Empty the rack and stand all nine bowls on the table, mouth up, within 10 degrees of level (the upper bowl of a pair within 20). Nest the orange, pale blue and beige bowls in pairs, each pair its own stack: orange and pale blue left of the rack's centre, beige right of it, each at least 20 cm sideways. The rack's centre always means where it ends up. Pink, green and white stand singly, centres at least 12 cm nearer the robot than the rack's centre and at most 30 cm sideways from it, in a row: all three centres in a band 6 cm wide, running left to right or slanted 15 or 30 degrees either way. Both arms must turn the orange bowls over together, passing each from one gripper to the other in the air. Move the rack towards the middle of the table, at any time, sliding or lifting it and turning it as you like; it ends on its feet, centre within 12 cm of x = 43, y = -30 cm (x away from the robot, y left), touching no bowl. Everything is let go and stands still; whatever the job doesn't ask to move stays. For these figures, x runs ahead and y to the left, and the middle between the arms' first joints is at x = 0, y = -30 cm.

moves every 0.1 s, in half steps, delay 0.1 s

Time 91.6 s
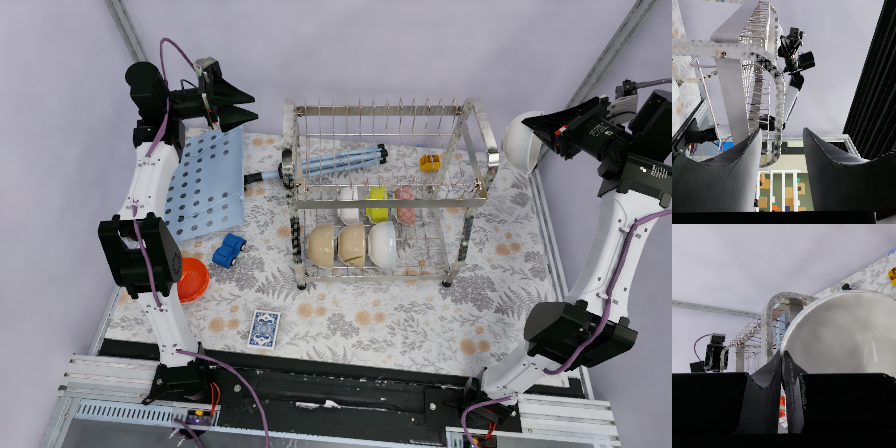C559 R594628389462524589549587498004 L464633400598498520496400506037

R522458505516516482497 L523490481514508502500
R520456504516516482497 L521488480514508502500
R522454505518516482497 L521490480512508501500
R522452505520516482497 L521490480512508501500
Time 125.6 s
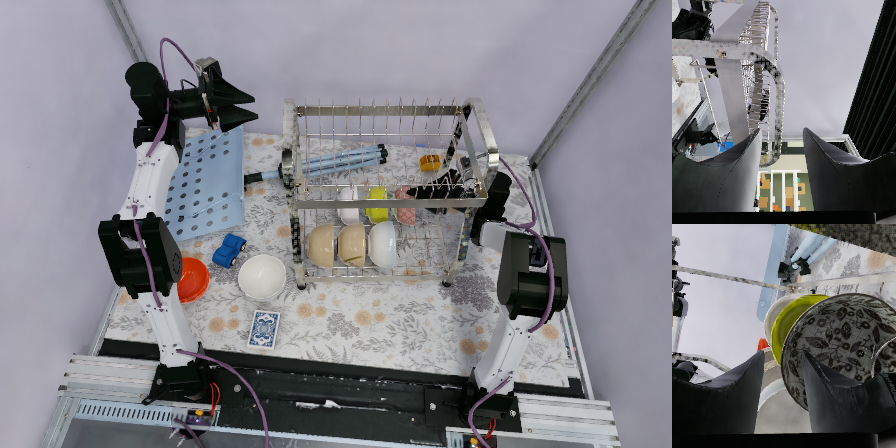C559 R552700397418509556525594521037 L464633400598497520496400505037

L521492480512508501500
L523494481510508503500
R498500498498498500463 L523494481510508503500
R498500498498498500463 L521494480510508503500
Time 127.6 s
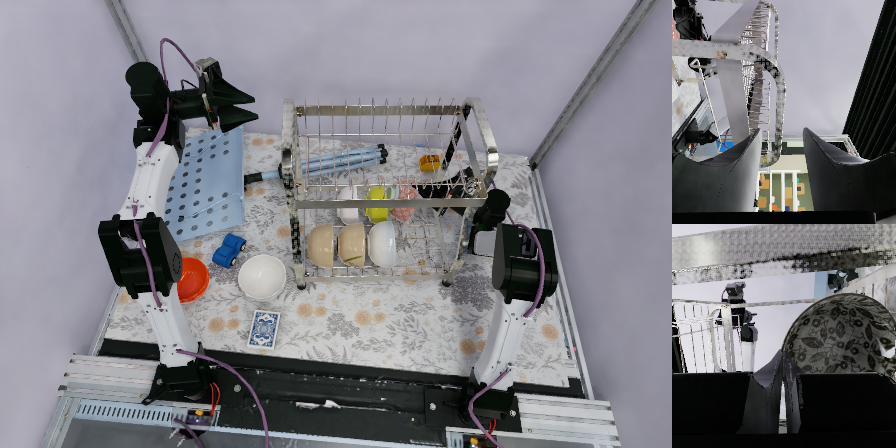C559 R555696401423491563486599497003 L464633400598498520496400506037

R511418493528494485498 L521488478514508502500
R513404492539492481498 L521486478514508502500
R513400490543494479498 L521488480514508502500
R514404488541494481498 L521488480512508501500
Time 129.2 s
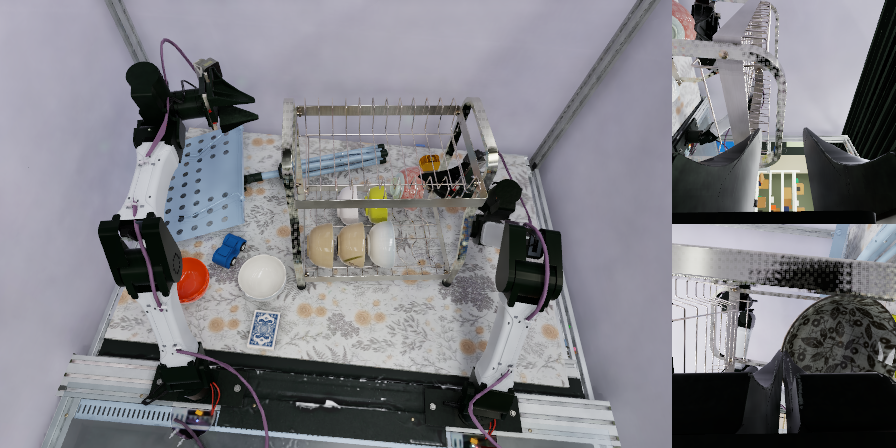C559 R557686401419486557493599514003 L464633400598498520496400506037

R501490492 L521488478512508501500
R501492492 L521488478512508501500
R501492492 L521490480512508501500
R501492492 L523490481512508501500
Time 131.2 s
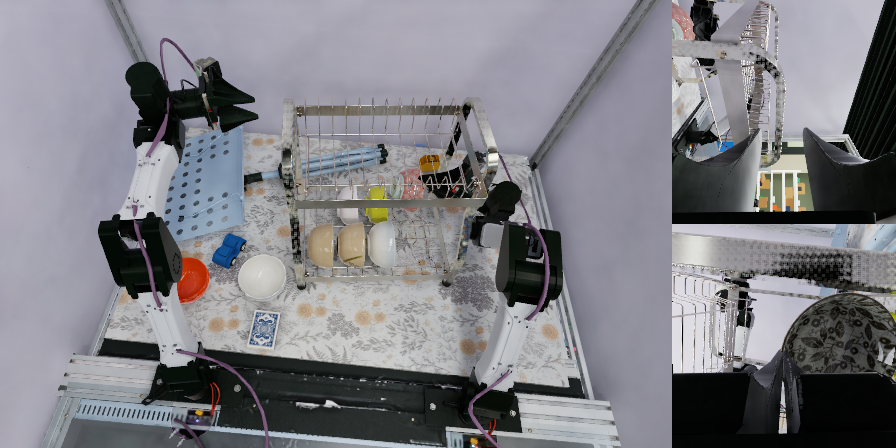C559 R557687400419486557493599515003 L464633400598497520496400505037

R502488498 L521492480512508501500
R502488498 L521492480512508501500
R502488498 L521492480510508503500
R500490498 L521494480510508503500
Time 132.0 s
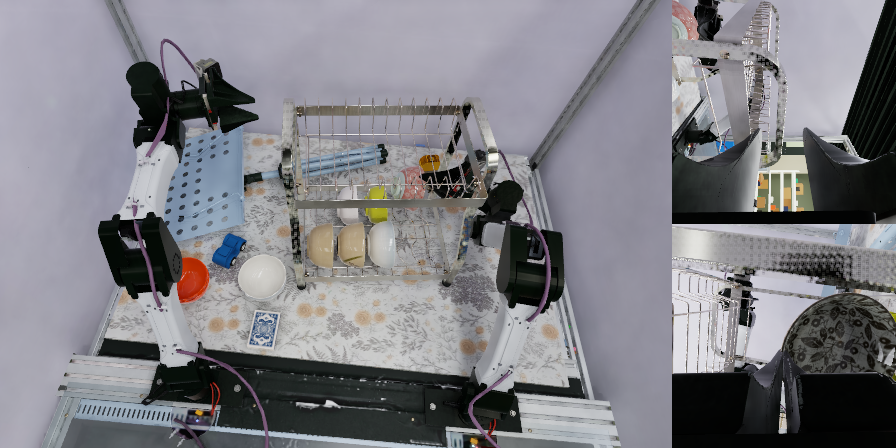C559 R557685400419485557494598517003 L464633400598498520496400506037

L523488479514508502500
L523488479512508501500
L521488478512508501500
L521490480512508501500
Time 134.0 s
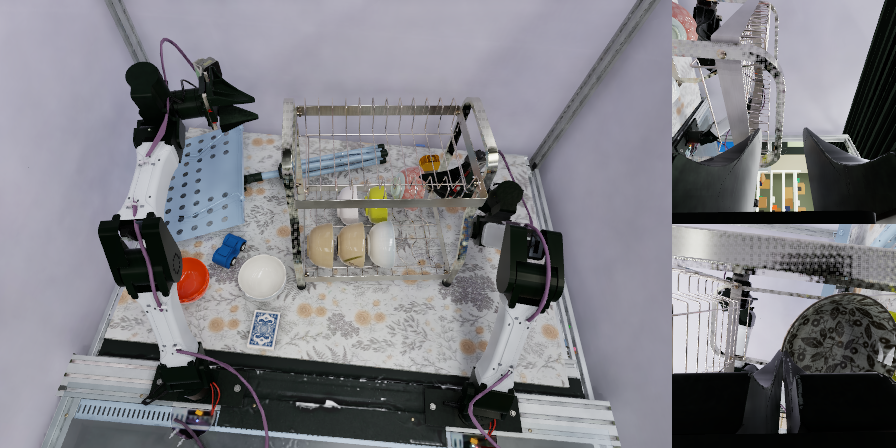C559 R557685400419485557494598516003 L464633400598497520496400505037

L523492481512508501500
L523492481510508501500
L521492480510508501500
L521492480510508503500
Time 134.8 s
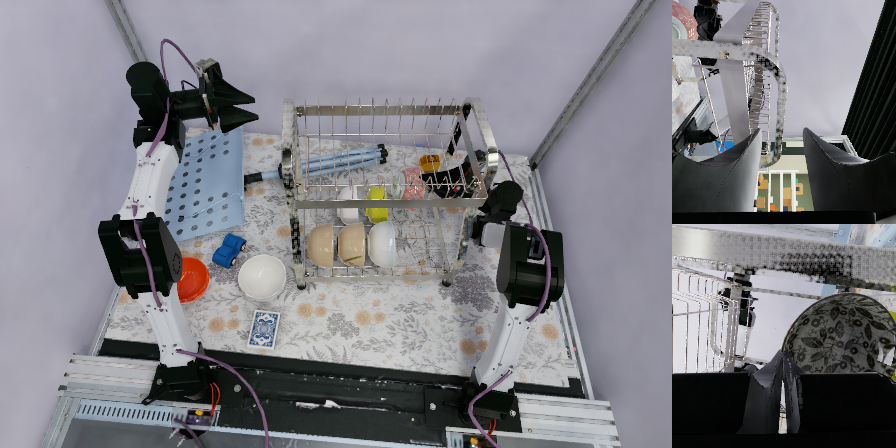C559 R557685400419485557494598516003 L464634400598498520496400507037

L521486478516508502500
L521488478514508502500
L521488478512508501500
L523488479512508501500
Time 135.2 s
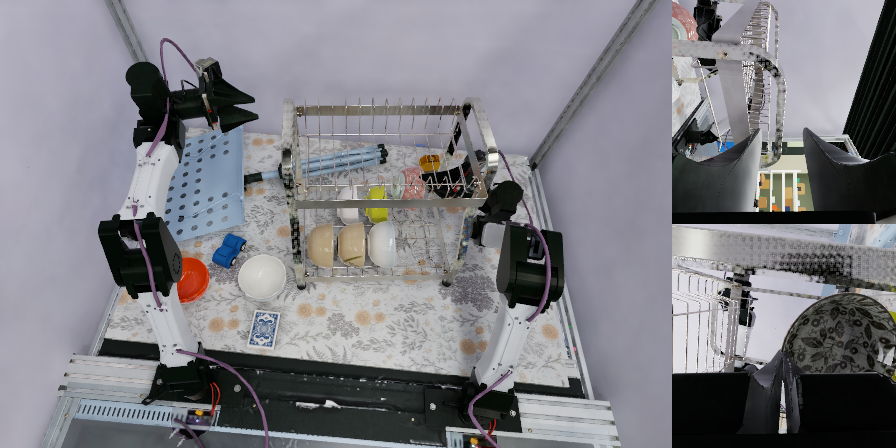C559 R557685400419485557494598516003 L464633400598498520496400505037

L523490479512508501500
L523490481512508501500
R522510487489504491498 L521490480512508501500
R546520472478510479498 L521492480512508501500
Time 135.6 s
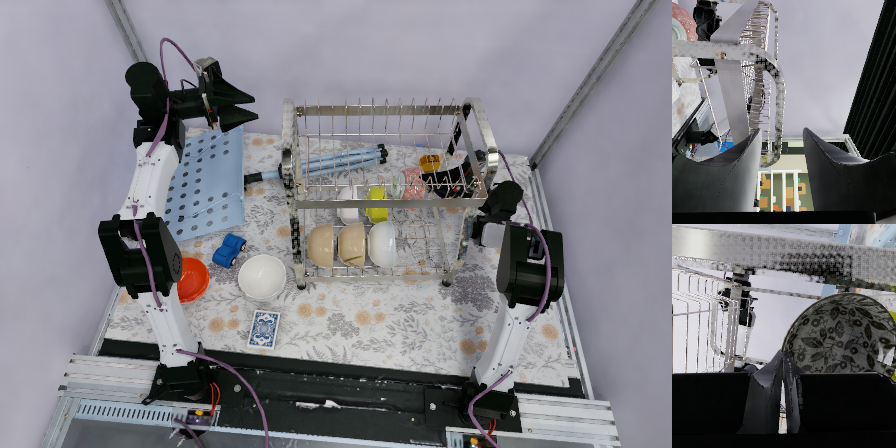C559 R557685400419486557494598516003 L464633400598497520496400505037

R579510449474520468498 L521492480510508501500
R603484436481530459498 L521492480510508503500
R616480428489538446498 L521494480510508503500
R618498424488546438498 L521494480510508503500
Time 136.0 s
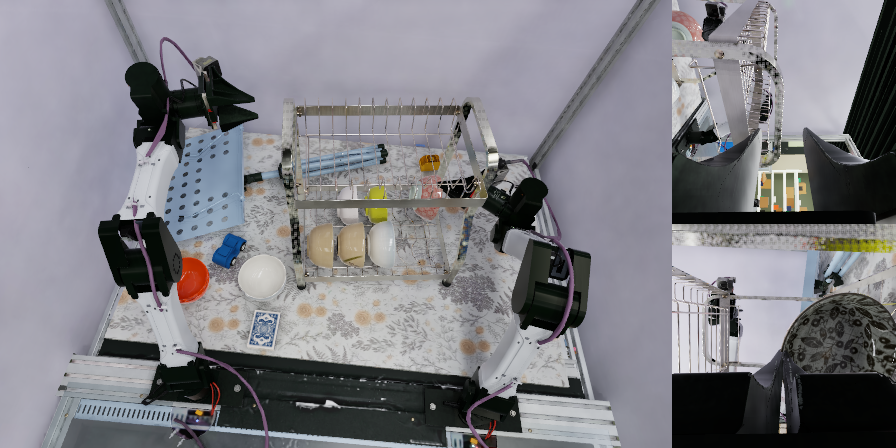C559 R570683393426501568508599507003 L464633400598497520496400505037

R606528423482546433498 L521490478512508501500
R595552417476542431498 L523486479514508502500
R576560409471534428498 L523486479514508502500
R565556401469530428498 L523488479514508502500
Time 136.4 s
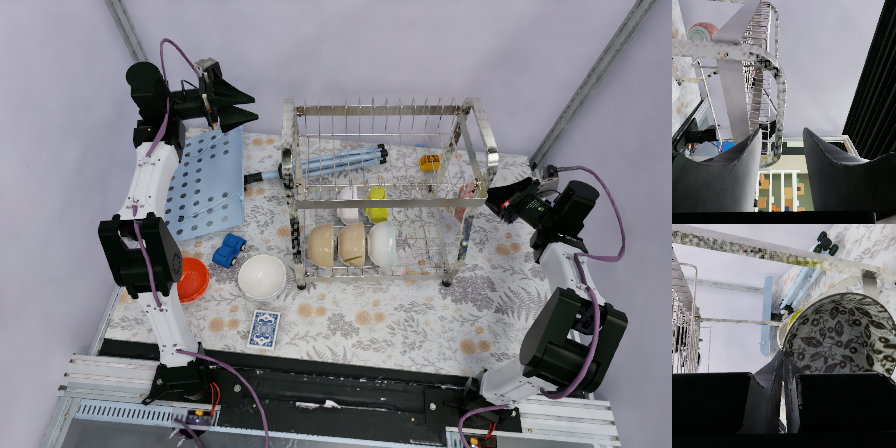C559 R587679383451522584541591500003 L464633400598498520496400506037

R546544391467522425498 L521488478512508501500
R531534383465518423498 L521488480512508501500
R510528372461510423498 L521488480512508501500
R495528364459506422498 L521490480512508501500
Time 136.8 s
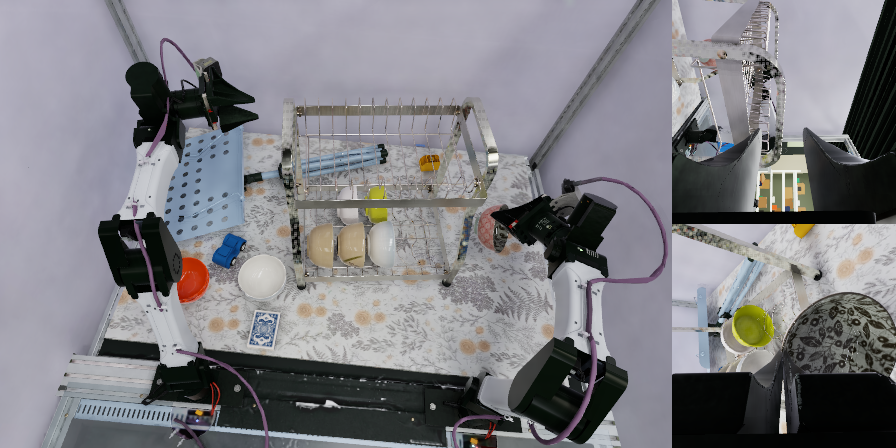C559 R595681368477546586569570481003 L464633400598498520496400505037

R470530355455498422498 L521490480512508501500
R450530349455492424498 L521490480512508501500
R434540353456482430498 L521492480512508501500
R427548358458478434498 L523492481510508501500
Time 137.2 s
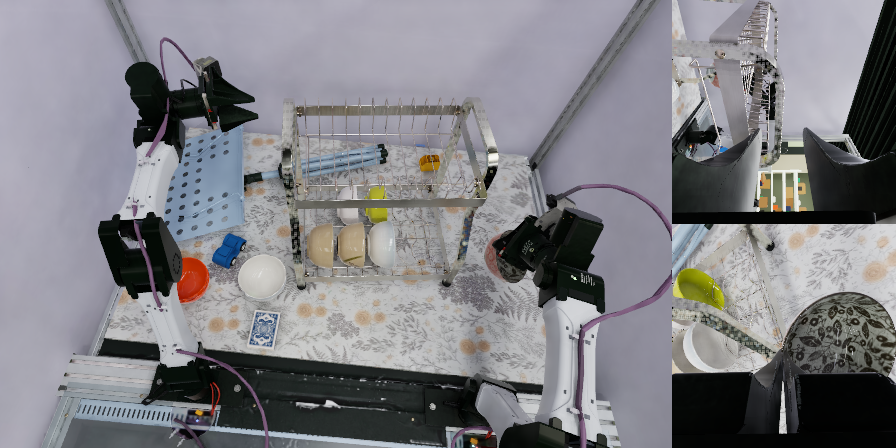C559 R588680349498561579589537474003 L464633400598497520496400505037

R421562371461472445498 L523494481510508503500
R418570383466470449498 L523494481510508503500
R420584397472466454498 L521494480510508503500
R421592409477464455498 L521490480512508501500
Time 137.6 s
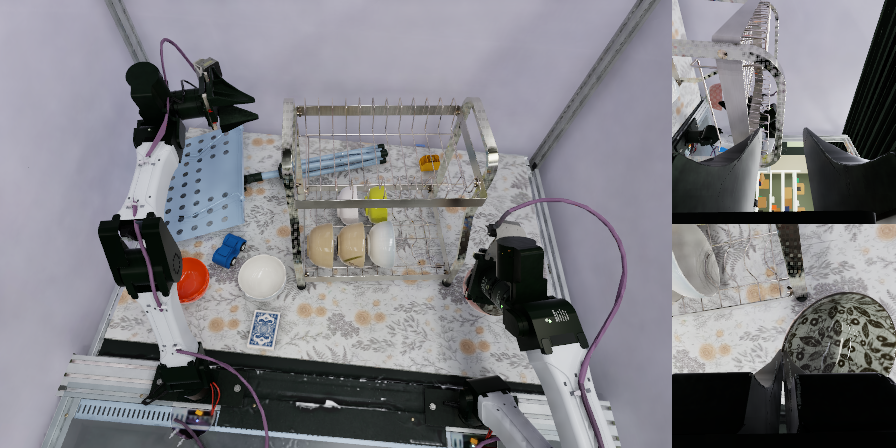C559 R570686329497571570599510495003 L464633400598498520496400506037

R424600434487466462498 L521486478514508502500
R425600454494468469498 L521486478514508502500
R447596473499480476498 L521488478514508502500
R459586489504486484498 L521488480512508501500
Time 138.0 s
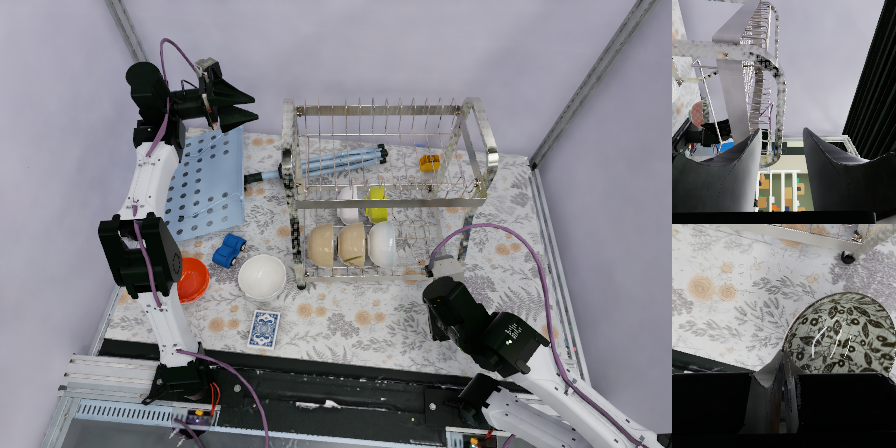C559 R554702316490578561597494524003 L464633400598498520496400506037

R478574501507496491498 L521488478512508501500
R487568508507500493498 L521490480512508501500
R495560511507502493498 L523490481512508501500
R499556510505502493498 L523490481512508501500
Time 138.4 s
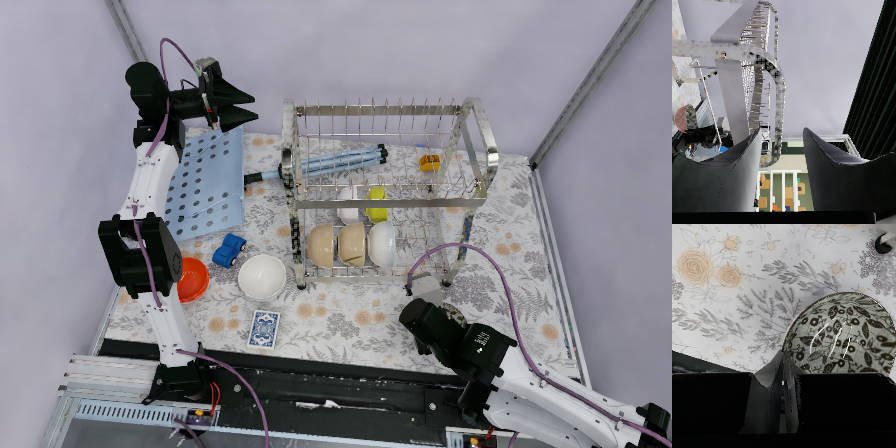C559 R551715313490579560595490529003 L464633400598497520496400505037

R503546508505502493498 L521492480512508501500
R505538507503502492498 L521492480512508501500
R507518505503500492498 L521492480510508503500
R508510497497498492498 L523494481510508503500
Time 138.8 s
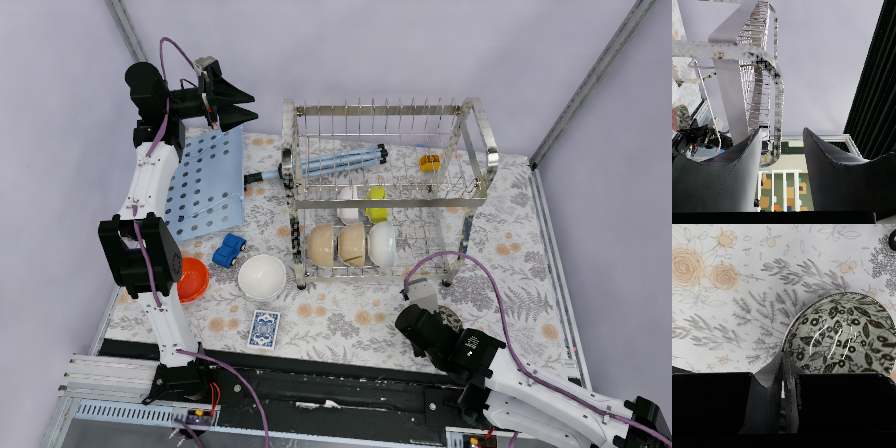C559 R550721314491578562596490528003 L464633400598497520496400504037

R509510493495496489498 L521494480510508503500
R509510491495496489498 L521490480512508501500
R507510491495496491498 L521486478514508502500
R509510493495498491498 L521486478514508502500
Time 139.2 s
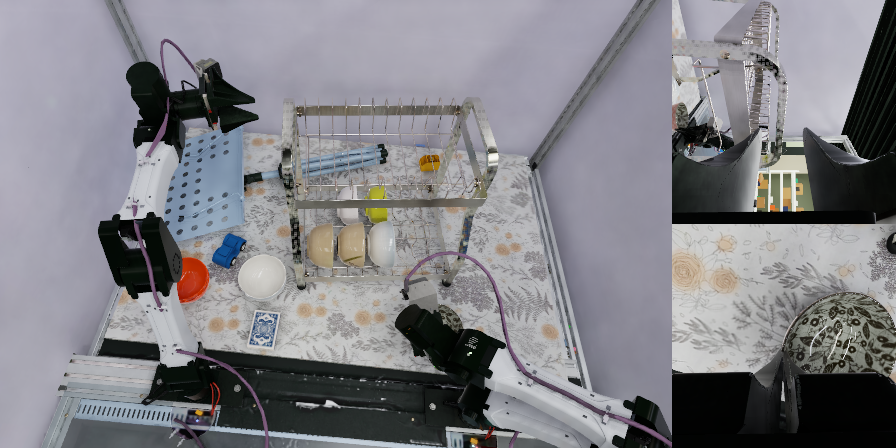C559 R550721315491577563596489527003 L464633400598498520496400506037

R509510493495498489498 L521488478514508502500
R509510491495498489498 L521488478512508501500
R509510491495498489498 L523488479512508501500
R509510493495498489498 L523490479512508501500
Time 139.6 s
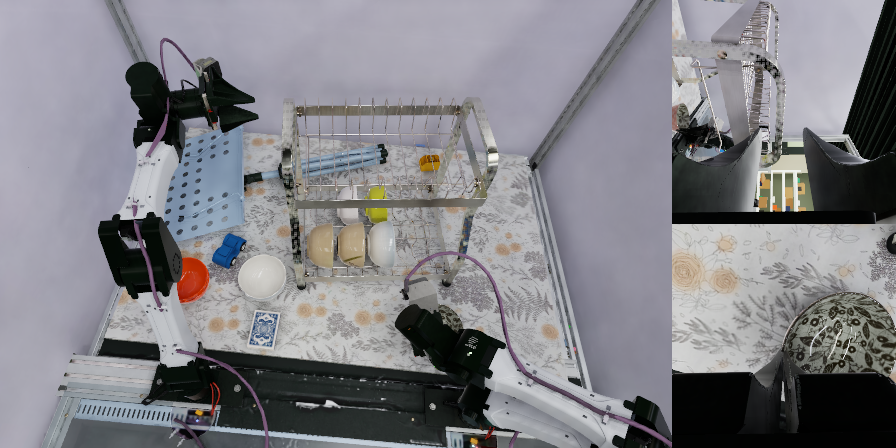C559 R550721315491577563596490527003 L464633400598497520496400505037

R509510493495496489498 L521490480512508501500
R509510493495496489498 L521490480512508501500
R509510493495498489498 L521492480510508501500
R509510493495498491498 L523492481510508501500
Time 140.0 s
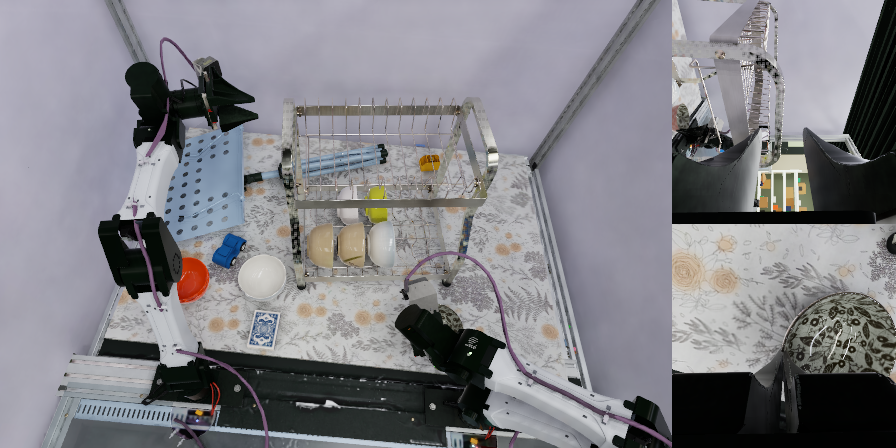C559 R550721315491577563596490527003 L464633400598497520496400505037

R509510493495498489498 L521494480510508503500
R509510493495498489498 L521494480510508503500
R509510491495498489498 L521494480510508503500
R509510493495498489498 L521490480512508501500
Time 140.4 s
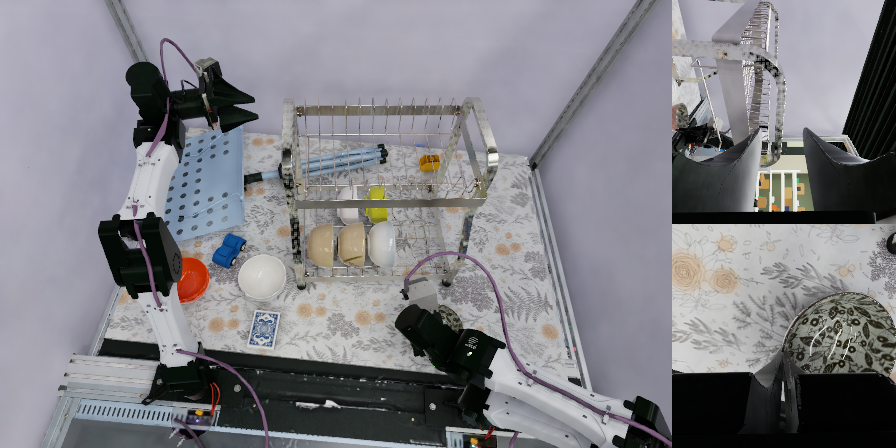C559 R550721315491577563596490527003 L464633400598498520496400506037

R509510493495498489498 L521488478514508502500
R509510493495496489498 L521486478514508502500
R509510493495496489498 L523488479514508502500
R509510493495498489498 L523488479512508501500
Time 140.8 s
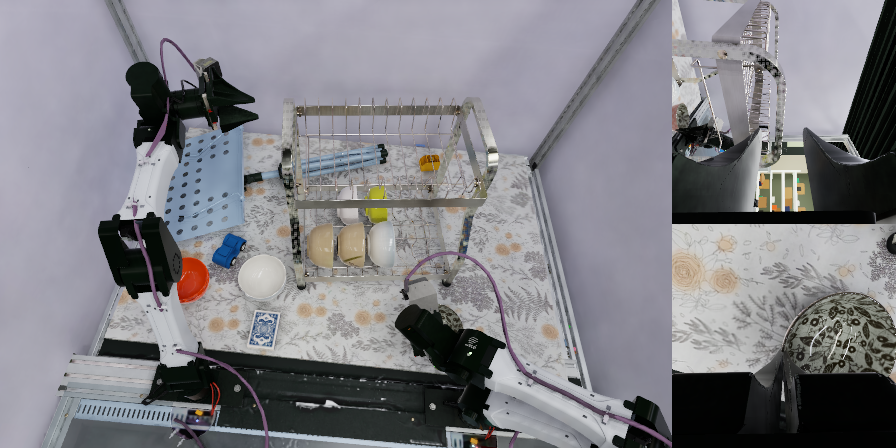C559 R550721315491577563596490527003 L464633400598498520496400506037

R509510493495498489498 L523488479512508501500
R509510493495498491526 L521490480512508501500
R509510493495498489526 L521490480512508501500
R509510493495498489522 L521490480512508501500
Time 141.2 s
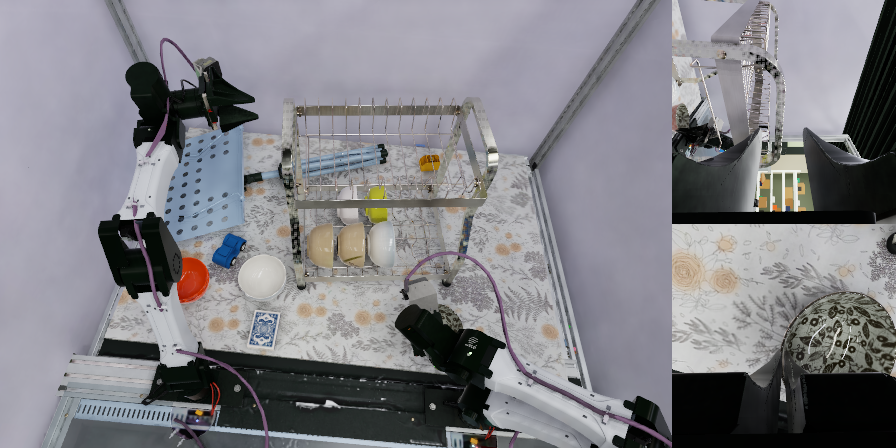C559 R550721315490577563596490527016 L464633400598497520496400505037

R509510491495498489500 L521492480512508501500
R509510493495498489500 L521492480510508501500
R509510493495498489500 L521492480510508503500
R511510493495498489500 L523494481510508503500
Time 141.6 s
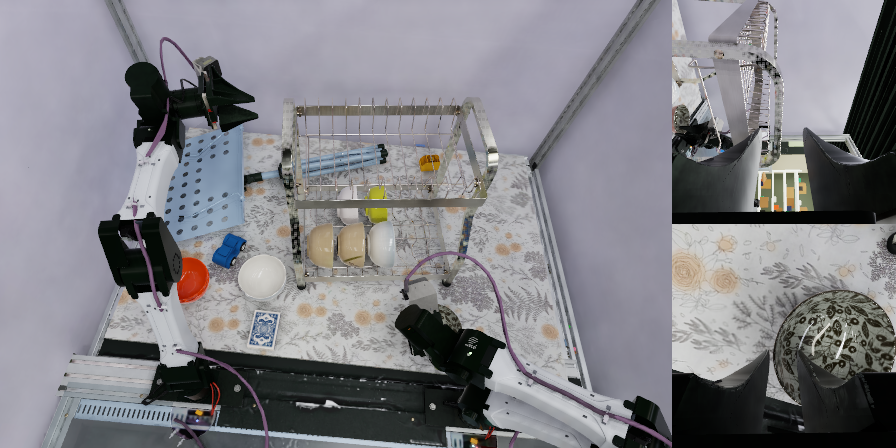C559 R550721315490577563596490527028 L464633400598497520496400504037

R516482488494498487500 L523494481510508503500
R522452485492496485500 L521490478512508501500
R505416493496502500500 L521486478514508502500
R483390506500506514500 L521486478514508502500
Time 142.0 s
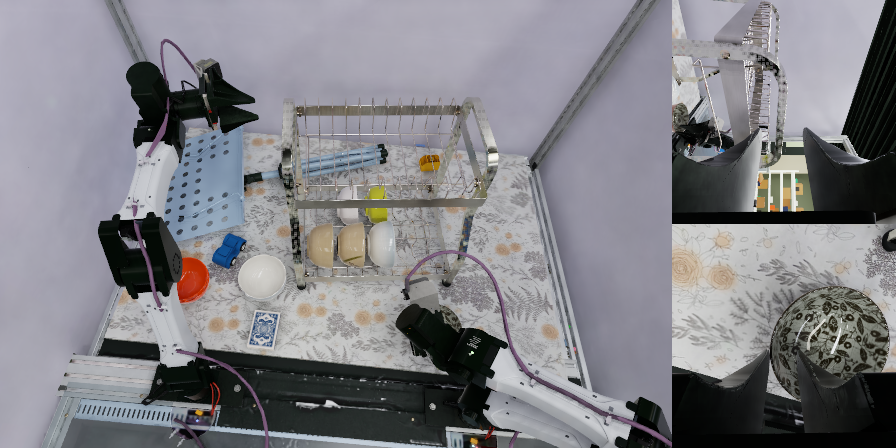C559 R551718314491578562596489527028 L464633400598498520496400506037

R441392537513512540500 L521488478514508502500
R405402563521518561500 L521488478512508501500
R396436576522522569506 L521488478512508501500
R389454583521524573506 L523490479512508501500
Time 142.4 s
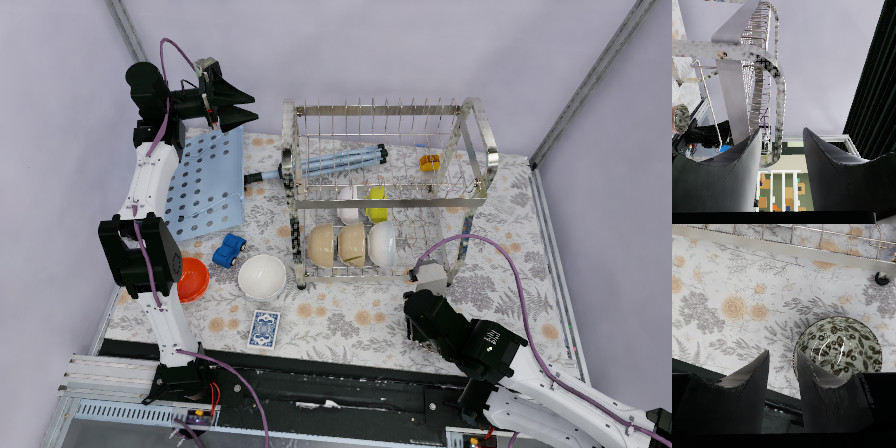C559 R543702320480568570597506522028 L464633400598497520496400505037

R390452587525522578506 L523490481512508501500
R394454589524522580500 L521490480512508501500
R400450590526520584500 L521490480512508501500
R404438593527518586500 L521492480510508501500
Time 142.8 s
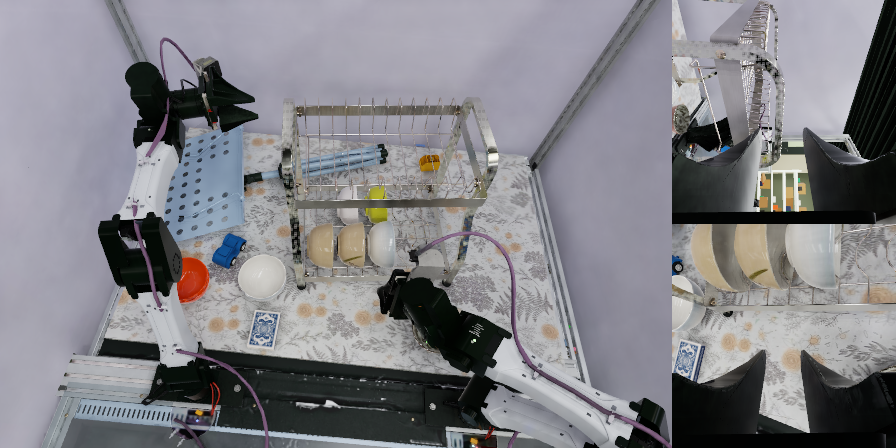C559 R529696333469549581592537512034 L464633400598497520496400505037

R416432592529516588500 L521492480510508503500
R426426593531514589500 L521494480510508503500
R440420595531512589505 L521494480510508503500
R451416599533510589505 L523488479514508502500
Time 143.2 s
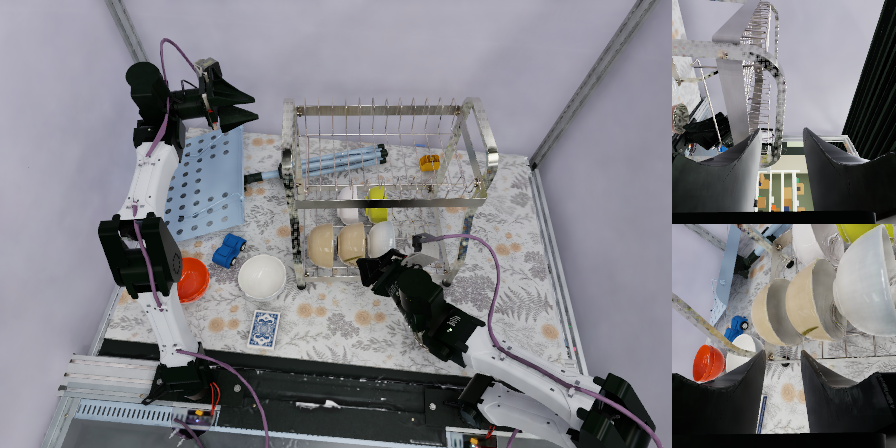C559 R519690346464525590573568510035 L464633400598498520496400506037

R466394609539506590506 L523486479514508502500
R477376618545504590500 L521486478514508502500
R500384629548504585500 L521488478514508502500
R513384637549502579500 L521488478512508501500
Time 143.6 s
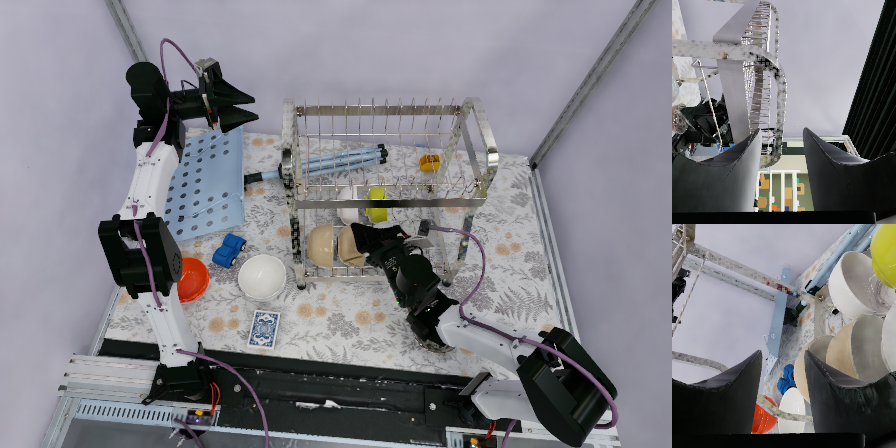C559 R517683365470500595545588514041 L464633400598498520496400506037

R535402637544502568500 L521488478512508501500
R554428634537500557500 L521488478512508501500
R571484624513500538500 L521490478512508501500
R580538619491500525500 L523490479512508501500
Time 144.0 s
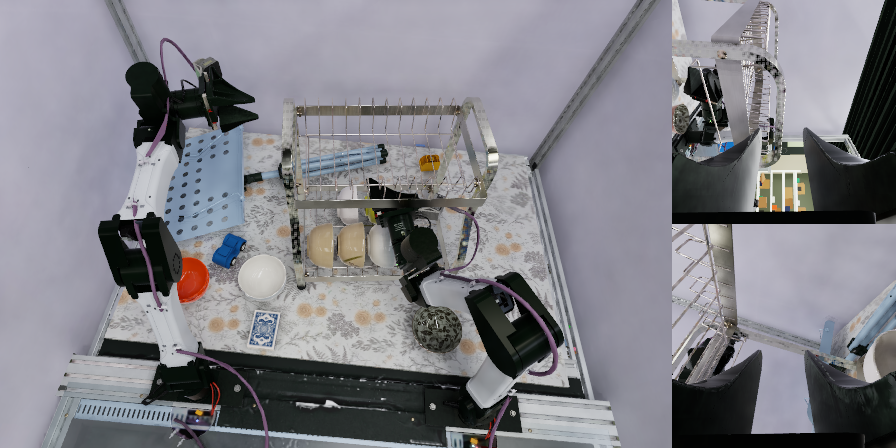C559 R527674388483476596519594527041 L464633400598497520496400505037

R584594571458496511500 L523490481512508501500
R581632532435492504500 L521492480510508501500
R545644481422482498500 L521492480510508501500
R515638443418476496500 L521492480510508501500
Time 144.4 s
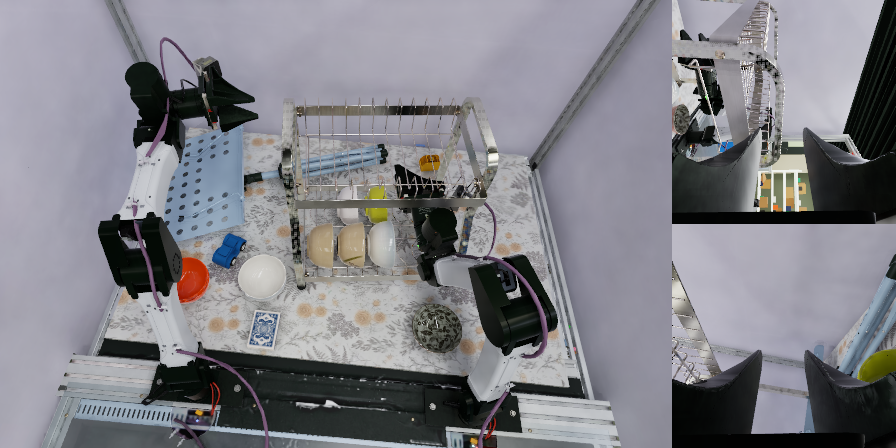C559 R545684400490489599513598512041 L464633400598497520496400505037

R488612422424468498500 L521494480510508503500
R476596416429466501500 L521494480510508503500
R478592417431466501500 L521494480510508503500
R482596415433468504500 L523490481512508501500
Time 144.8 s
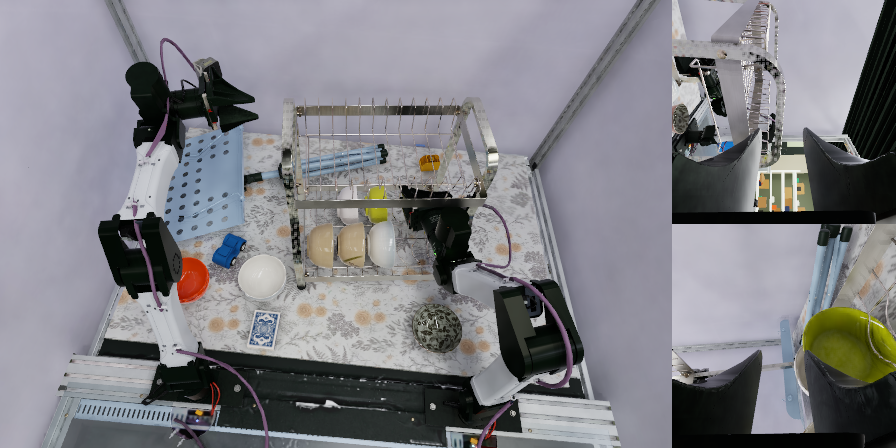C559 R546693391481518596513598485041 L464633400598498520496400506037

R482578419439468504500 L523488479514508502500
R481558425445470507500 L521488478514508502500
R483536441457474507500 L521488480514508502500
R485516456469478506500 L521490480512508501500
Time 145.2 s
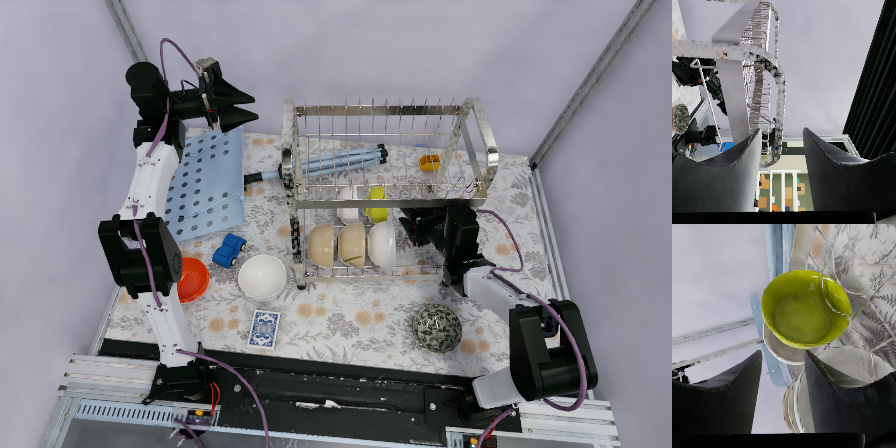C559 R546700382470539587514592463041 L464633400598498520496400505037

R487514474479484503500 L523490479512508501500
R488514486488490500500 L521490480512508501500
R489508495494492499500 L521492480512508501500
R488502499496492500500 L521492480510508501500
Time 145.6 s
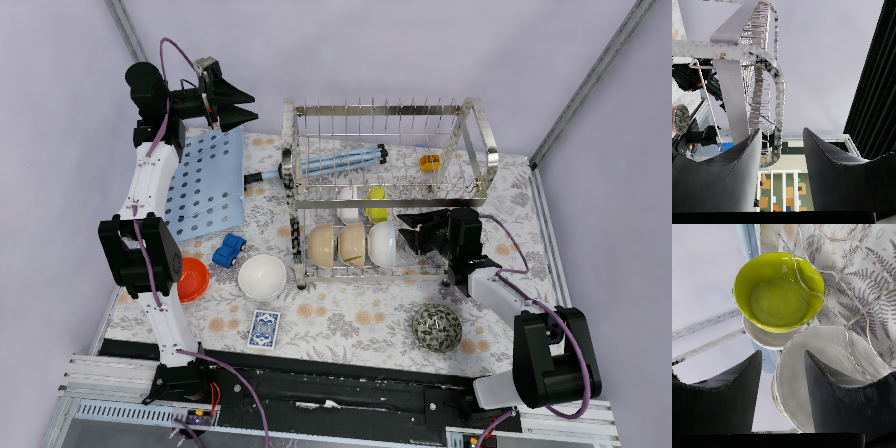C559 R546704378466547581515588455041 L464633400598497520496400505037

R488502499496492500500 L523492481510508503500
R488502499496492500500 L523494481510508503500
R488502499496492500500 L521494480510508503500
R488500499498492500500 L521488480512508501500
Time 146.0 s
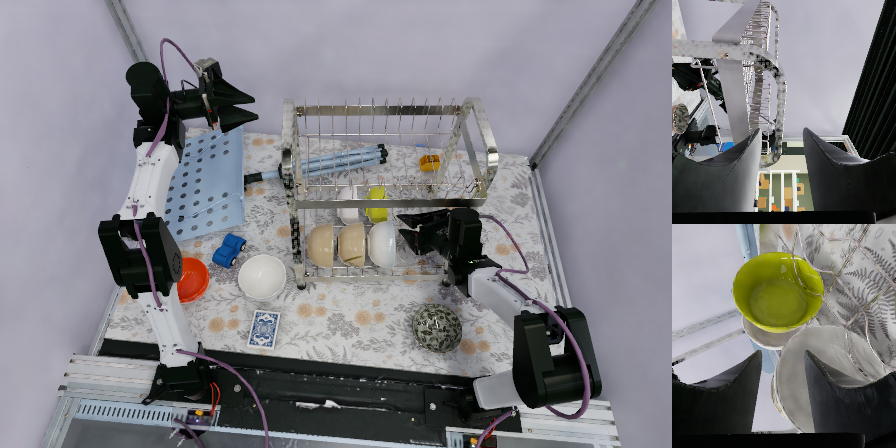C559 R546704377466548581515588454041 L464633400598498520496400506037

R490498501498494500500 L521486478514508502500
R492498501500494500500 L521486478514508502500
R492498503 L521488478514508502500
R492498503 L521488478514508502500
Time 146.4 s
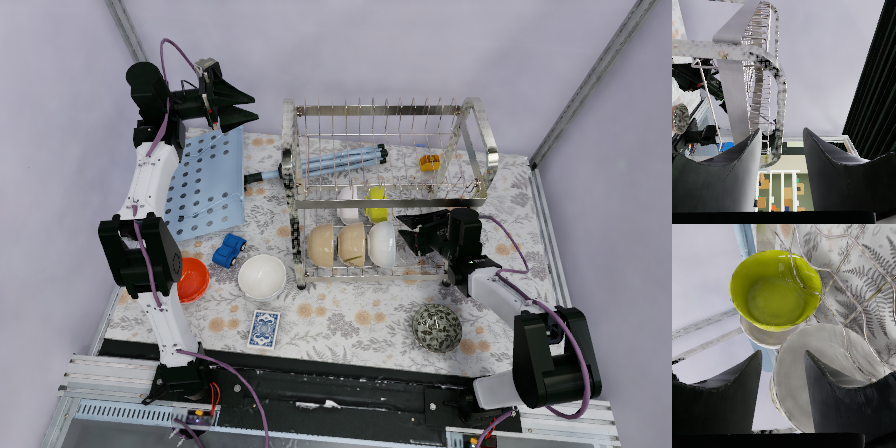C559 R545704377465548580515588454041 L464633400598498520496400506037

R492496503 L521488478512508501500
R492498503 L521488478512508501500
R492498503 L523490481512508501500
R492496503 L523490479512508501500
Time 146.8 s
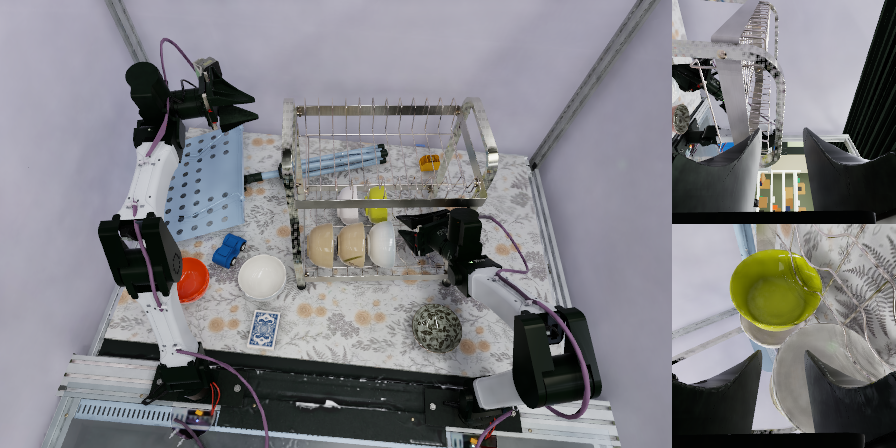C559 R545704377465548580515588454041 L464633400598497520496400505037

R492498503 L523490481512508501500
R492498503 L521492480510508501500
R492498503 L521492480510508501500
R492498503 L521492480510508501500
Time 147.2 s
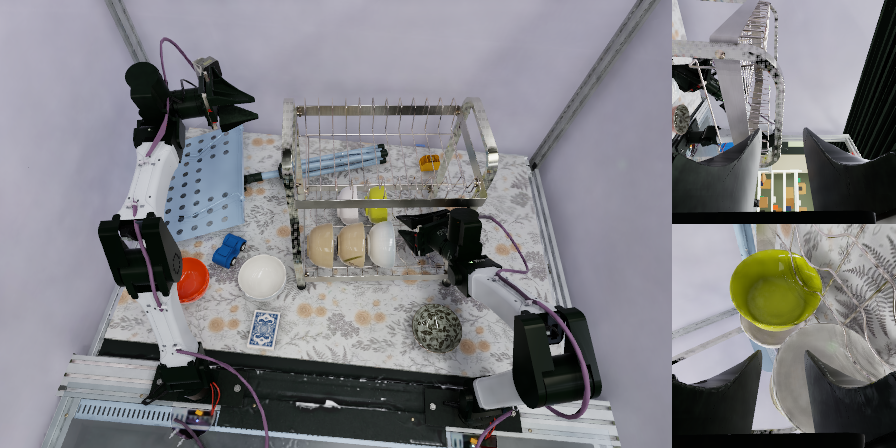C559 R545704377465548580515588454041 L464633400598497520496400505037

R492498503 L521494480510508503500
R492498503 L521494480510508503500
R494498503 L521494480510508503500
R496504501 L523490481512508501500
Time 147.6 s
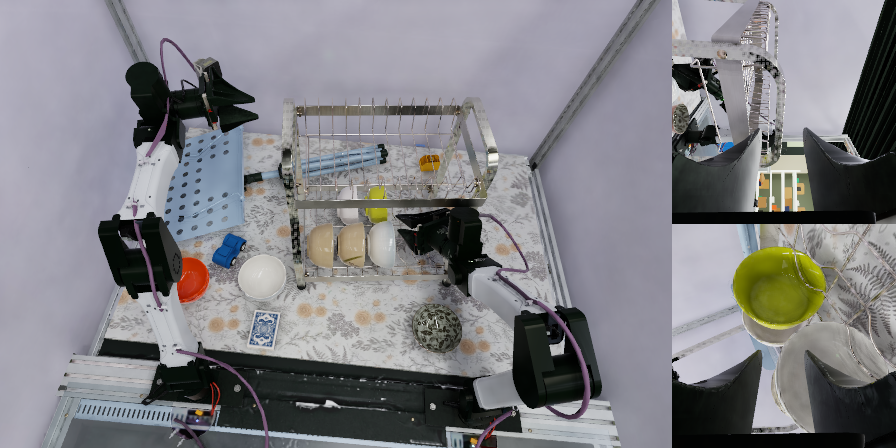C559 R545703377464547580515588455041 L464633400598498520496400506037

R496508500 L521486478514508502500
R498508500 L521486478514508502500
R498508500 L521488478514508502500
R498508500 L523488479512508501500
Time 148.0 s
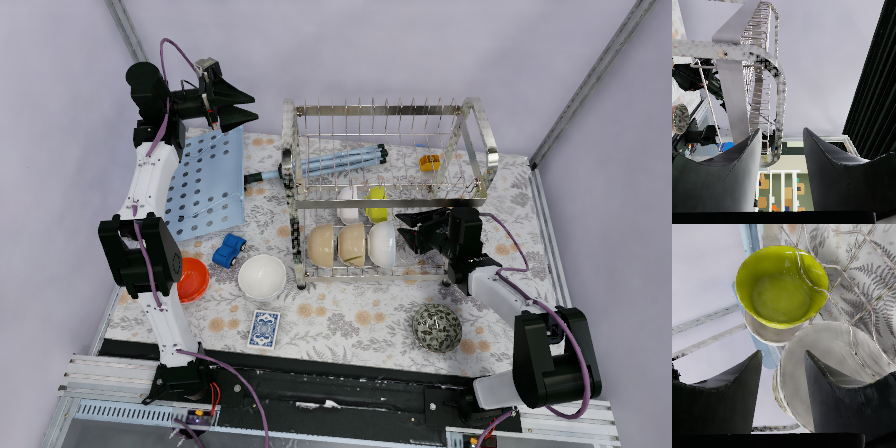C559 R545703377463547580515588455041 L464633400598498520496400506037

R498508500 L523490479512508501500
R498508500 L521490480512508501500
R498508500 L521490480512508501500
R498506500 L521492480512508501500
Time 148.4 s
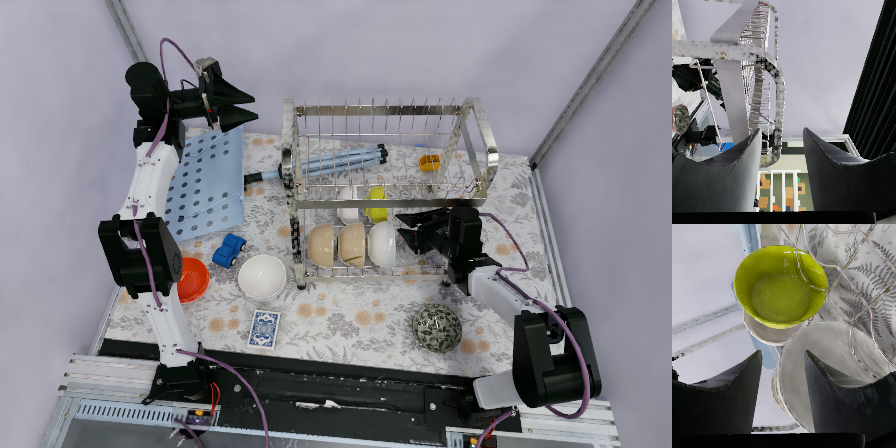C559 R545703377463547580516588455041 L464633400598497520496400505037

L521492480512508501500
L521492480510508503500
L521494480510508503500
L523494481510508503500
